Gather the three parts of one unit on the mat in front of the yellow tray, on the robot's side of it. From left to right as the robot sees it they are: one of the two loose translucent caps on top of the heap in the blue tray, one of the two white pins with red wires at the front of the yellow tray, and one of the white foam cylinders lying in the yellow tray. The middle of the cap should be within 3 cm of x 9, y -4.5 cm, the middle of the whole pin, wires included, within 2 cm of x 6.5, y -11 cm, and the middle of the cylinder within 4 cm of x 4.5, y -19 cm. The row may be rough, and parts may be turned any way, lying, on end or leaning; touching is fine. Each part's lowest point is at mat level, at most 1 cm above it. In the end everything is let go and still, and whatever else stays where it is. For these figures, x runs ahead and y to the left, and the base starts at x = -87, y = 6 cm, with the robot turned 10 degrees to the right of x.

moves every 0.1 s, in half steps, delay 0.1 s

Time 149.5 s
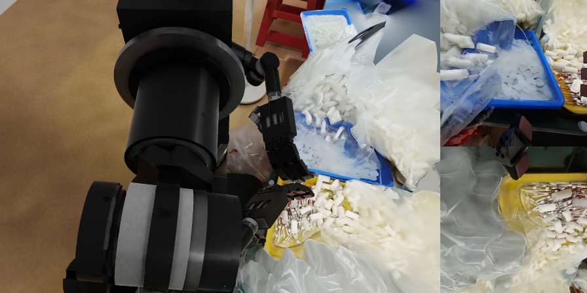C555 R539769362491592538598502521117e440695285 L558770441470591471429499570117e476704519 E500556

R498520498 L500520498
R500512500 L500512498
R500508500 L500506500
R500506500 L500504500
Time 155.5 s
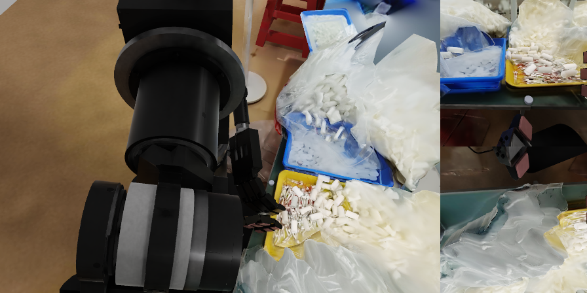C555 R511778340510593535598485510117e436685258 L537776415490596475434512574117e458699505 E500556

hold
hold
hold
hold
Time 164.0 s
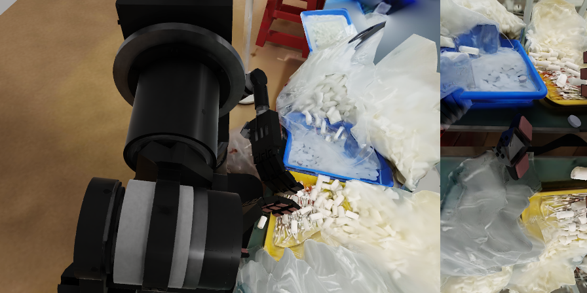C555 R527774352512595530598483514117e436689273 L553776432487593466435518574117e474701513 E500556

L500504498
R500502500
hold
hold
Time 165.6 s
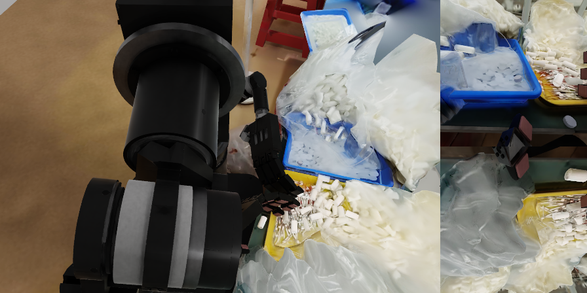C555 R527774355512595530598483515117e437690274 L553777428487593466435518574117e475701511 E500556

R502484498504494500500 L506490498496506500500
R504484496504494498500 L508488500496506502500
R504486496 L508488502496506502500
R504488498502496500500 L508490500496504500500
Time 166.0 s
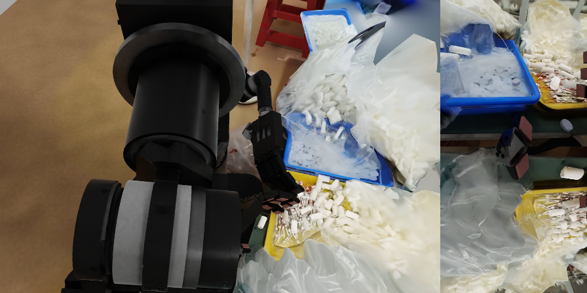C555 R528771355511594534597482517117e439690269 L554775428484592464438519576117e478702512 E500556

R502492498 L504496500
R502496498 L502498500
hold
hold
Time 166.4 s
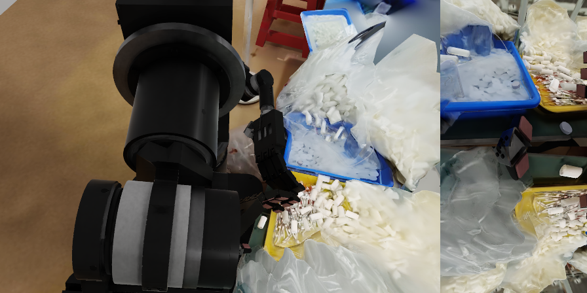C555 R528769354510593535597482519117e440690267 L555774428483591462439520577117e480702512 E500556

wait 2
R498498502 L496500502
R496498502500498498500 L494500502
R492500504 L490500504498500498500
R490502506498500496500 L488500506498500496500
R486500510 L484502508500500496500
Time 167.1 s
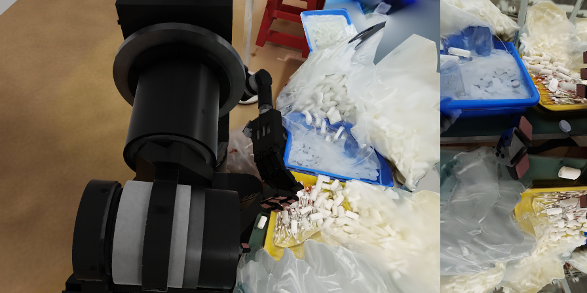C555 R527769355512593534596481520117e440690267 L554773429485591462439522576117e478702513 E500556

R482500511500500496500 L480502511500500496500
R482500511498498494500 L478502511498498496500
R480502513 L478500511498498496500
R480504513500500496500 L476504511500498496500
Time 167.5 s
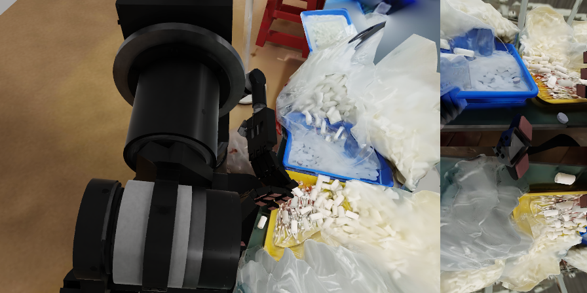C555 R524769357515593533595478521117e438689269 L550774431488591461440525576117e474701514 E500556

R480506513498500494500 L478506511500498494500
R482510511 L480510511
R484512510500500496500 L480514509498500498500
R488514508 L484516506
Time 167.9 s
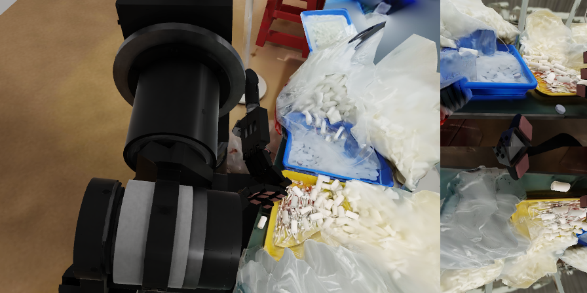C555 R520771359518593532594475521117e436689272 L546775433492591460440527575117e470701515 E500556

R490516508498498498500 L488518506500498498500
R494516504 L494516504
R498516502 L496516500
R500514502 L500514500
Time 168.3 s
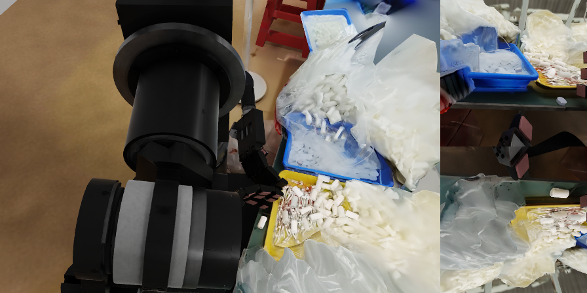C555 R518775360519593531594473522117e437690274 L544779434493591460440528575117e470701515 E500556

R500512502 L500512500
R500508502 L500510498
R500506500 L500508498
R500506500 L500506500
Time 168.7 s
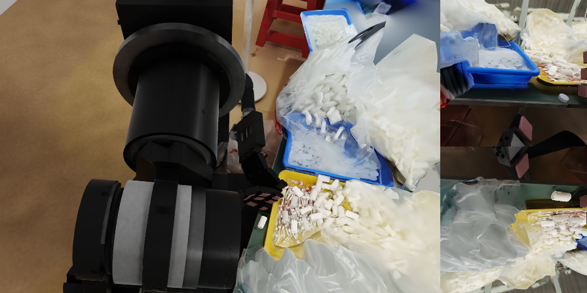C555 R518777360519593531594473522117e438691275 L544781434493591460440528574117e471701514 E500556

R500506502e496500512 L500506500
R500504502e494500512 L500504500
R498502500 L500504500
R498502494 L500502504
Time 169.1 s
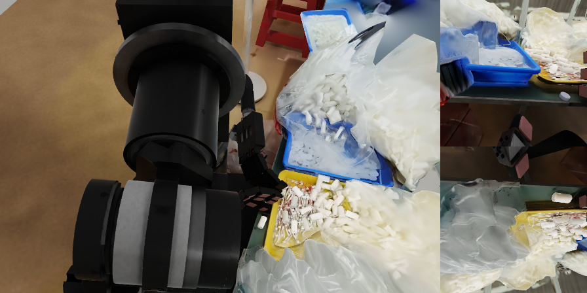C555 R518778360519593531594473522117e438692276 L544783434493591460440528574117e472701514 E500556

R498500490 L502500510
R496500486 L504500514
R496500484 L504500516
R496500488 L502498512
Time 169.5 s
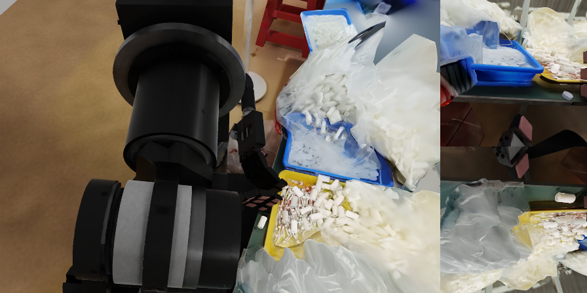C555 R518778358519593531594473522117e438691275 L544783436493591460440528575117e473701515 E500556

R498500492 L502500508
hold
hold
hold
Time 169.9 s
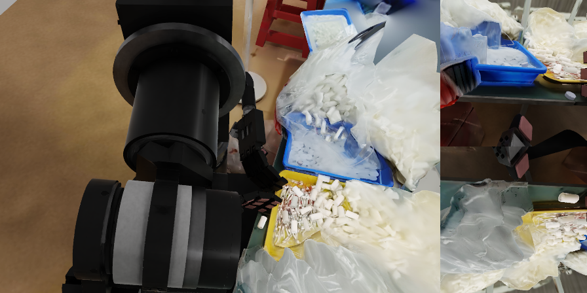C555 R518778357519593531594473522117e438691273 L544783438493591460440528575117e473701516 E500556

hold
R500496500 L500496500
R500494500 L500494500
R500490500 L498488500
R500486500 L498484500
R502482500 L498482500
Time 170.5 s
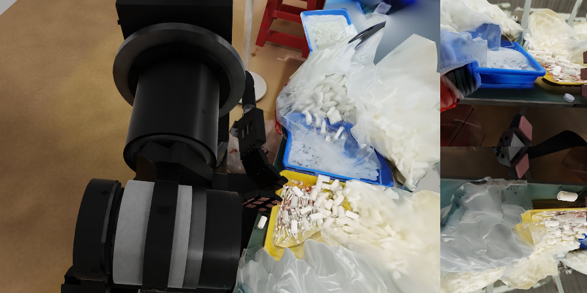C555 R518777357519593531594473522117e437690273 L544781438493591460440528574117e471701516 E500556

R502480500 L498478500
R502480498 L496476500
R502478498 L496476502
R502476498 L496476502
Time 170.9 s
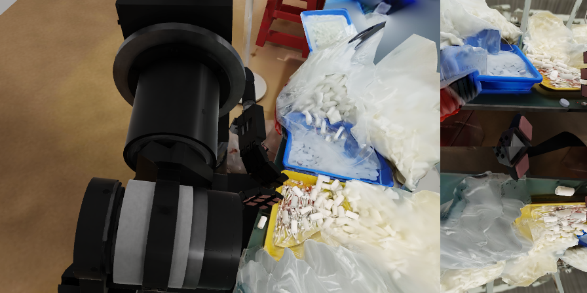C555 R518772357519593531594473522117e435688271 L544776438493591460440528574117e468700518 E500556

R500474496 L498474504
R500474494 L498472506
R500472492 L500470508
R498474490 L500472510
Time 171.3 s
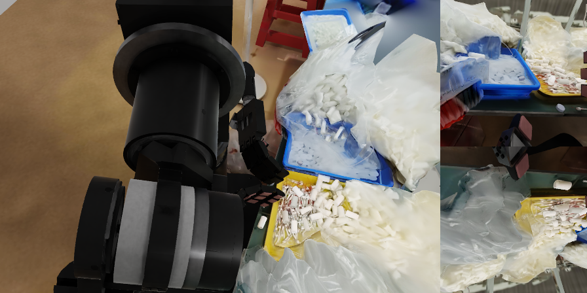C555 R518767356519593531594473522117e433686269 L544770439493591460440528574117e464700520 E500556

R498476488 L500476510
R498480488e497490480 L500480510
R498482488e499492480 L502482510
R496484492 L502484510
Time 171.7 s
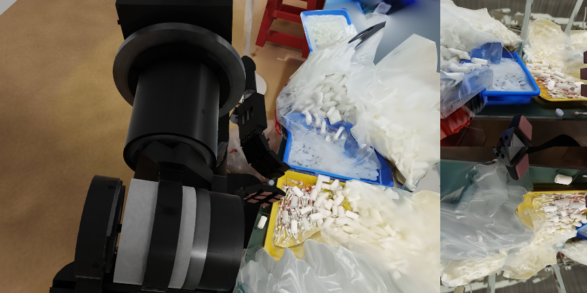C555 R518762354519593531594473522117e431684266 L544765441493591460440528574117e462699522 E500556

R498486492 L500486508
R498490494 L500490506
R498494496 L500494504
hold
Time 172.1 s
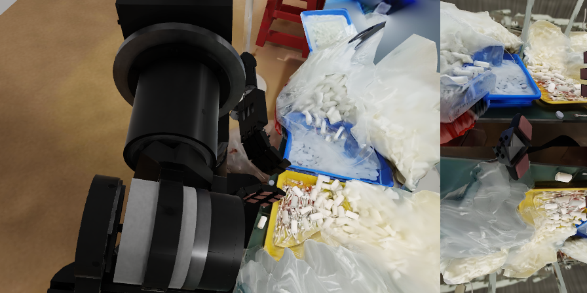C555 R517759352519593531594473522117e430682264 L544762442493591460440528574117e461699523 E500556

hold
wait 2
L494504504500500502500
L486510506498500506500
L470522517498500514500
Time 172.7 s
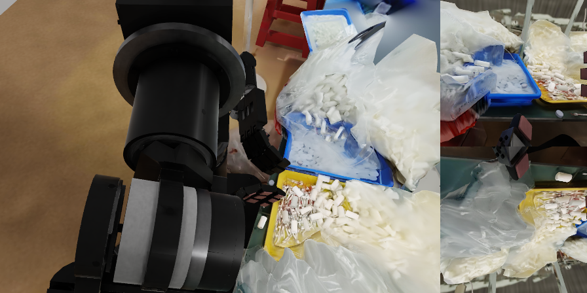C555 R517759352519593531594473522117e430682264 L543763443492591459439528574117e461698524 E500556

L457532525499500520500
L441544540499500528500
L428554554499498536500
L418564576501492544500
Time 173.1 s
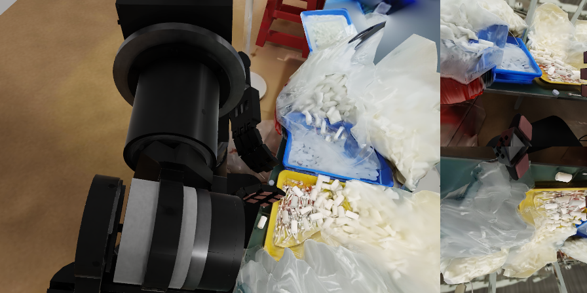C555 R517759352519593531594473522117e430682264 L535769448479588458436519574117e459698526 E500556

L411570591503490548500
L413574615506482552500
L418576634510476556500
L440572642513468550500
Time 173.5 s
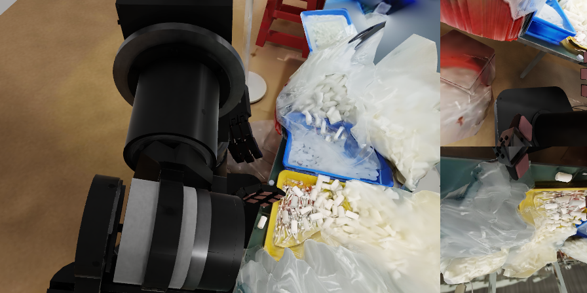C555 R517759352519593531594473522117e430682264 L514786472449574456426488566117e456696535 E500556

L464568645517462546500e499492524
L488564638519456539500e504496514
L512562632521450533500
L528558621521446527500
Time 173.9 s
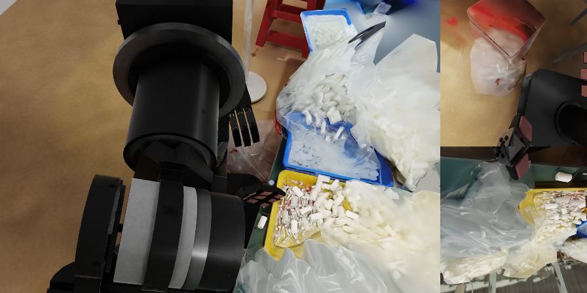C555 R517759352519593531594473522117e430682264 L508801502441561447419454538117e456694540 E500556

L543554615521442521500
L545552607519438519500
L545550601519436519500
L535548595517432520500
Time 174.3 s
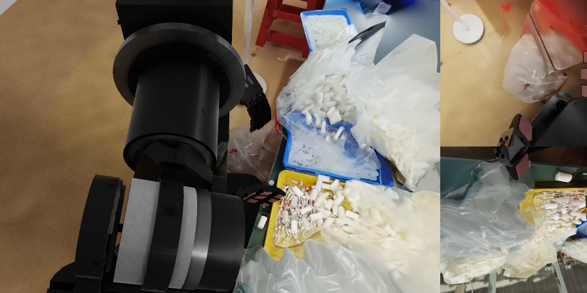C555 R517759352519593531594473522117e430682264 L516813527458561433422438492117e459695540 E500556

L525546593515430518500
L503544586511430518500
L488540578509432520500
L472538569507432520500
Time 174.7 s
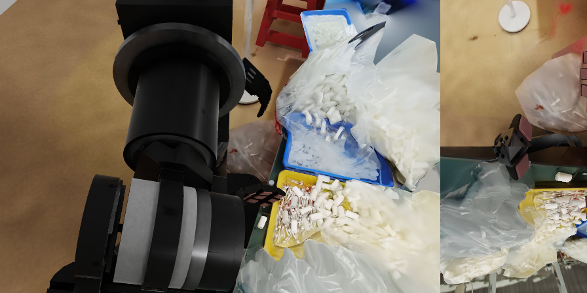C555 R517759352519593531594473522117e430682264 L519823547487565425448431449117e463696535 E500556

L460534561505434520500
L454528553501438518500
L455524549498440514500
L461518547496444508500
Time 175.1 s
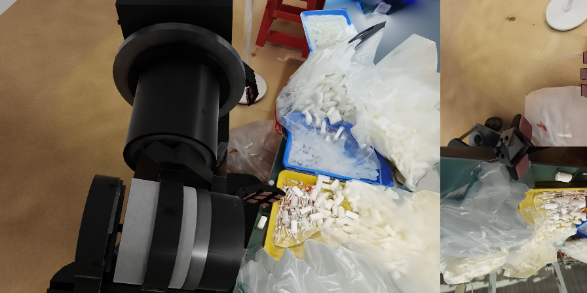C555 R517759352519593531594473522117e430682264 L510830561515567427489428432117e466697531 E500556

L471512547496448506500
L486504554498452502500
L498498558498456496500
L506494558498462494500
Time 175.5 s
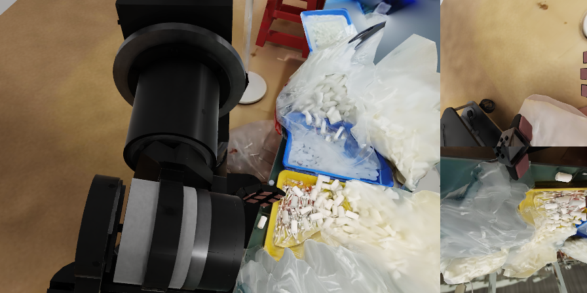C555 R517759352519593531594473522117e430682264 L505832572540566436517426435117e471698533 E500556

L514490560500468492500
L516488554500474492500
L515488548500478492500
L513490540502482494500
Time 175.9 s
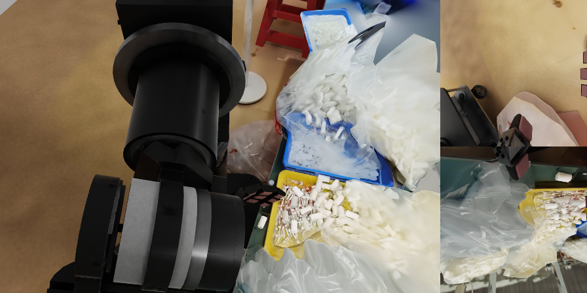C555 R517759352519593531594473522117e430682264 L507830584557563447527424441117e476697539 E500556

L513492532502486494500
L509494520500490496500
L504496512500494498500
L502498504
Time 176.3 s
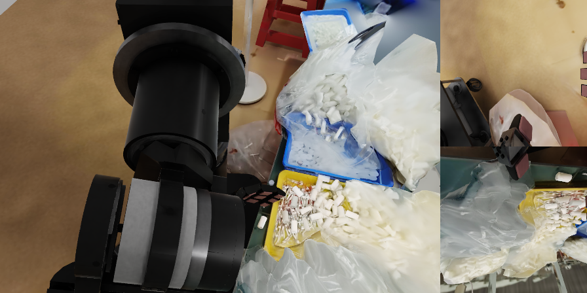C555 R517759352519593531594473522117e430682264 L509829590564561453530424443117e478697541 E500556

hold
hold
hold
R500514500e500514500 L500514500e502514502
R500528500e500528500 L500528500e502528502
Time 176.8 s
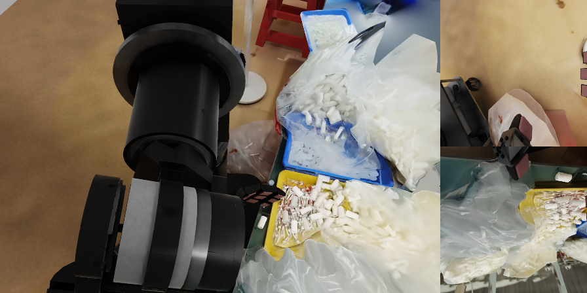C555 R517759352519593531594473522117e430682264 L510829590564561453530424443117e478697542 E500556

R500524500e500524500 L500524500e500524502
R500510500e500512500 L500512500e500512500
R500504500e498506500 L502504502e500508498
R500506500e498508500 L502504502e500510494
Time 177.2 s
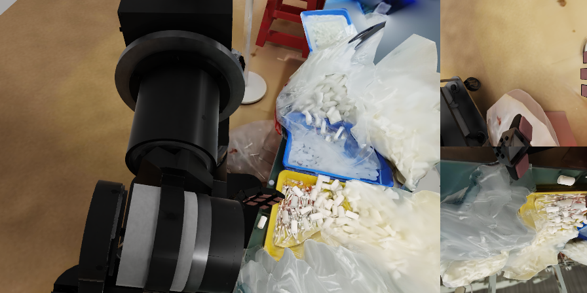C555 R517763352519593531594473522117e430685264 L509833590565560453530424443117e478700543 E500556

R502506500e498510500 L502506500e500510490
R500506500e498508500 L496508498e502510494
R500504500e500508500 L502504502e500508494
R500506500e500510500 L502506502e500510492
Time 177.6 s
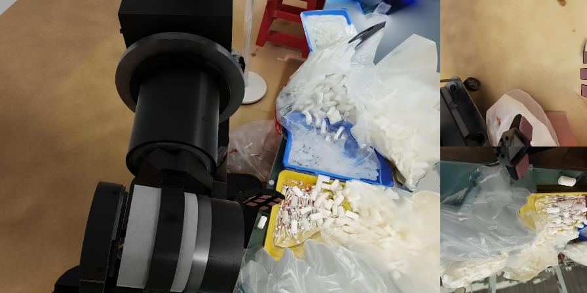C555 R517764352519593531594473522117e430686264 L510834590564560453530424443117e478701543 E500556

R500506500e498510500 L502506500e500512488
R500506500e498508500 L496508498e502510492
R500504500e500508500 L500504500e502508494
R500506500e500508500 L500504502e500510492
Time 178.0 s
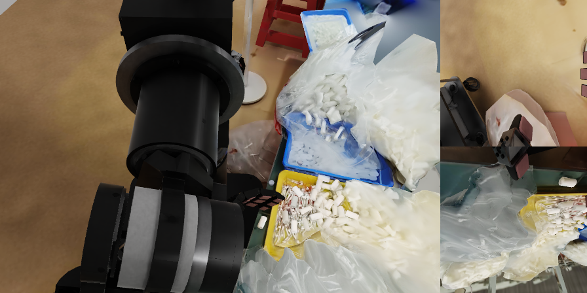C555 R517765352519593531594473522117e430687264 L510835590564560453530424443117e478702543 E500556

R500506502e498510500 L500506500e502510490
R500506500e498510500 L496508500e502510494
R500506500e500508500 L502504500e502508494
R500506500e498510500 L502504500e500510490
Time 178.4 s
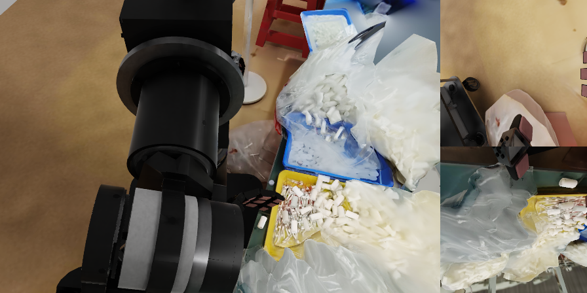C555 R517766352519593531594473522117e430688264 L510836590564560453530424443117e478703543 E500556

R500504502e498510500 L500506500e502512490
R500506500e498510500 L496508500e502510496
Re500506500 Le502506494
Re498506500 Le500506492
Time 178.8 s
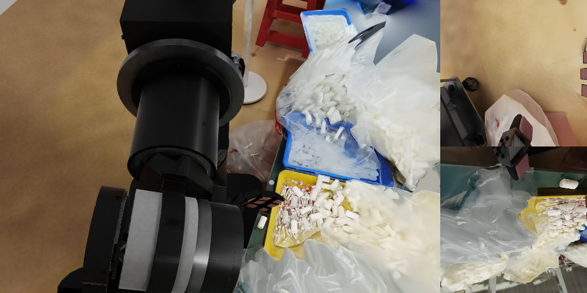C555 R517767352519593531594473522117e430689264 L510837590564560453530424443117e478704543 E500556

Re498506500 Le502506490
Re498506500 Le502506490
Re498506500 Le502506490
Le502506490
